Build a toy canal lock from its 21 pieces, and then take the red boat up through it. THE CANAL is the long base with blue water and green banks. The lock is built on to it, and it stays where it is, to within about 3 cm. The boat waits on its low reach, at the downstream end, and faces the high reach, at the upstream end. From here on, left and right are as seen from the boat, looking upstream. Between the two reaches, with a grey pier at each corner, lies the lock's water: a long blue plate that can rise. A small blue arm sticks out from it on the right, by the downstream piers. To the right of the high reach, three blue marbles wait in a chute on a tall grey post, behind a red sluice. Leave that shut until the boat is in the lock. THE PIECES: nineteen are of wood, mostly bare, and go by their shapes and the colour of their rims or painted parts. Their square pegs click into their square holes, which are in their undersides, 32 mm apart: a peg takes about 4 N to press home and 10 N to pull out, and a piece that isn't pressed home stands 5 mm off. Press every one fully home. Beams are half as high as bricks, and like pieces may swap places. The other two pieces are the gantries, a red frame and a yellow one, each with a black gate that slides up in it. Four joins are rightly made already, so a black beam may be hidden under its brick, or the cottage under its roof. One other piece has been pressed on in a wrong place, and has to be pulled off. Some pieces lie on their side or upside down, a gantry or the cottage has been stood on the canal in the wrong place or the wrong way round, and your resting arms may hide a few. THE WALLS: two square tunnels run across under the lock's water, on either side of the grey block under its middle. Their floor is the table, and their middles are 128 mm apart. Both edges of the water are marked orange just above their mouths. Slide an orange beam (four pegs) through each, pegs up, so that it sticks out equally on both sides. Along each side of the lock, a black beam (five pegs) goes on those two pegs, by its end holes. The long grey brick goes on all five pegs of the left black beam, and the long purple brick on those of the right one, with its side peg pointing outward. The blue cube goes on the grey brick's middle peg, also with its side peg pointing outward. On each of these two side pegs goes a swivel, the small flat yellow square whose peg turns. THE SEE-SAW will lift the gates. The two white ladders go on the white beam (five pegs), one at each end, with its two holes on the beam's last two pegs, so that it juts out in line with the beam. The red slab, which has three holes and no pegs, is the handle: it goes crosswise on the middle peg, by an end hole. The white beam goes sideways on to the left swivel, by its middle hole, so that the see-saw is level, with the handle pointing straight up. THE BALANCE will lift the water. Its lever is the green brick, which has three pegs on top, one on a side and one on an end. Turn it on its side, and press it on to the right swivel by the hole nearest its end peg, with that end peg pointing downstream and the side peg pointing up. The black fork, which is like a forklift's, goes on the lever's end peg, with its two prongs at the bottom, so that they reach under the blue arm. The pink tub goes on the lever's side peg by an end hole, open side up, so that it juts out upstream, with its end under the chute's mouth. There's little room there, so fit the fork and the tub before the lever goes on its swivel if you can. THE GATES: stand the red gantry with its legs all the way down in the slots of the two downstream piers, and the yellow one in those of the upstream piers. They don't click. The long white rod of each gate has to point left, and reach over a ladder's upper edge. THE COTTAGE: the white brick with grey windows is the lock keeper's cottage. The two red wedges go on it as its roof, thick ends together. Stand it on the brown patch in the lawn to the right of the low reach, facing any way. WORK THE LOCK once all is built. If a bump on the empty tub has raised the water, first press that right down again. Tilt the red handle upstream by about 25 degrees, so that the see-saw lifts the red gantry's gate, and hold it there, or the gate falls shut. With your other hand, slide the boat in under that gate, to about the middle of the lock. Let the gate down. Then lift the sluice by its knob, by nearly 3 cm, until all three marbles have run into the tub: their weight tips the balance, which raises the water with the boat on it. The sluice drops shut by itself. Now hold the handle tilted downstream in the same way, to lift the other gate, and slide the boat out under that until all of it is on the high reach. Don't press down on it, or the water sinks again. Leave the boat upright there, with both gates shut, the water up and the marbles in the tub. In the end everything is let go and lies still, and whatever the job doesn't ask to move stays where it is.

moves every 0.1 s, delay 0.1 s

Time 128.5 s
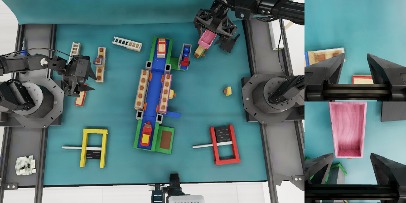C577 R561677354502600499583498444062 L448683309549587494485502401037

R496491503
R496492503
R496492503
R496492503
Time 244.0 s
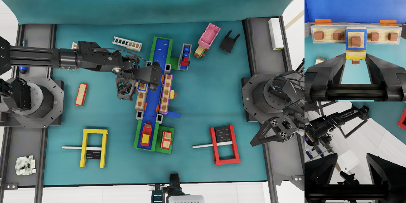C577 R574635251432560457564577505049 L489677305516599499484502401030

L510503489499502497490
L512502489499502497490
L512502489499502497490
L511502489499502497490
L509502489499502497490
L508502490499502497490
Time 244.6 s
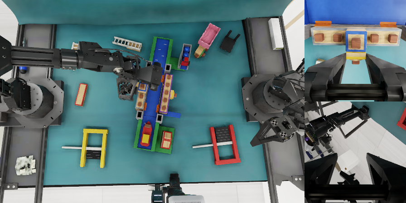C577 R574635251432560457564577505049 L490677305516599499484502401030

L504501494499501498490
L499501499500500500490
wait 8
L500500499500500500520
L500500500500500500520
L499495500500500500515
L497489503
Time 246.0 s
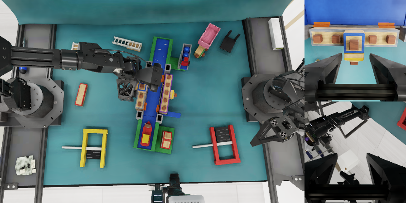C577 R574635251432560457564577505049 L490677303516599499483501401047

L495480504
L493472504
L494470505
L494473506
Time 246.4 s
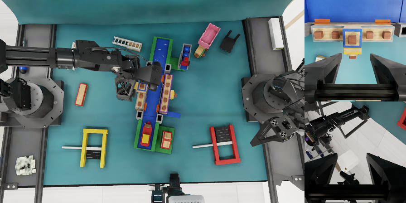C577 R574635251432560457564577505049 L489670303515599498483501401047

L496482507
L498489506
L498493506
L498494506
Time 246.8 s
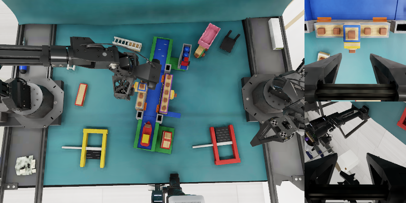C577 R574635251432560457564577505049 L488668303515599498483501402047

L498495506
L498495506
L499496506
L498498505
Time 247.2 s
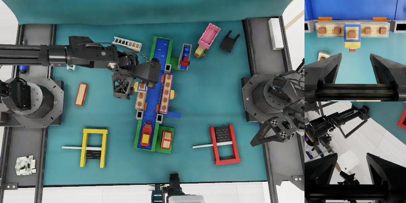C577 R574635251432560457564577505049 L488667304516599499483501401047

L499499503
hold
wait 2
L493496502502506501500
L487492505503512503500
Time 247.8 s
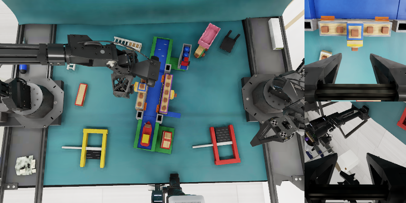C577 R574635251432560457564577505049 L488666305516599499482502402047

L475494505504520503500
L466499505505525504500
L454505504505532505500
L446509503505537506500
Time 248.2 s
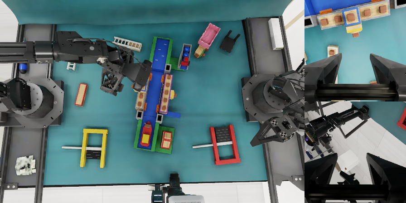C577 R574635251432560457564577505049 L475663307513599501447508416047

L442512501505540506500
L441514500504541506500
L441517498504541506500
L440519497503541507500
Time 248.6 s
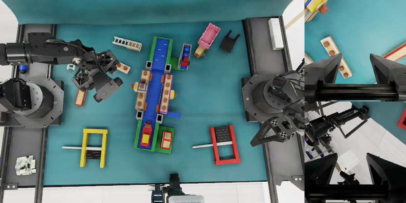C577 R574635251432560457564577505049 L458666307510599503415510449047

L441521495502541507500
L441523494501540508500
L446528493501536508500
L451532492500533508500
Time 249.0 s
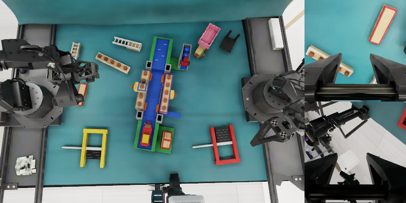C577 R574635251432560457564577505049 L437672306506600503400506503047

L467538494499521506500
L480541496498510505500
L489537496498503504500
L491533496498501505500
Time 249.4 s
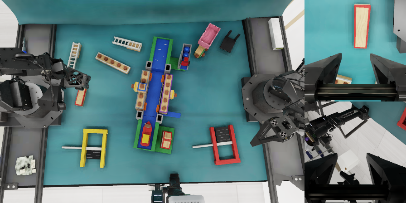C577 R574635251432560457564577505049 L432682306506600503401506516047

L491523496498501505500
L492515496498501505500
L491511496498501505500
L491510496498501505500
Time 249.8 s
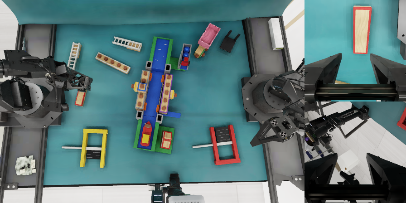C577 R574635251432560457564577505049 L432684306506600503401506516047

L491509495498501505500
L491509496498501505500
L493507496499501504500
L496504498
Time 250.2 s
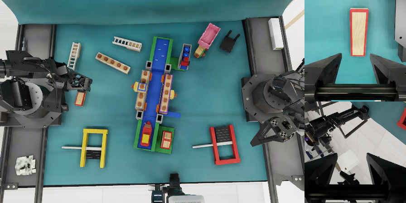C577 R574635251432560457564577505049 L430686305503600502401502516047

L498502499
hold
hold
hold
hold
